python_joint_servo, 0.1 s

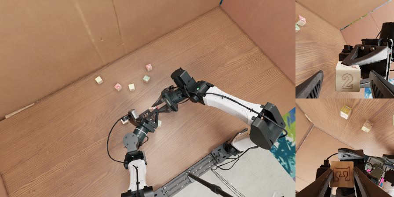R joints 16 98 67 -24 -55 101, 347 -11 186, 13 88 -46, -87 -12 -48, 29. L joints -19 95 31 57 42 -54, 343 10 181, 48 -88 -8, -42 -31 85, 64. Camera 199 127 958, 26 -16 -95, -53 -85 0
right.servo_j([0.283, 1.707, 1.169, -0.422, -0.959, 1.758])
right.gripper.move(0.029)
left.servo_j([-0.339, 1.656, 0.535, 1.003, 0.727, -0.943])
left.gripper.move(0.064)

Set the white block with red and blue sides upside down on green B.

right.gripper.move(0.018)
left.gripper.move(0.060)
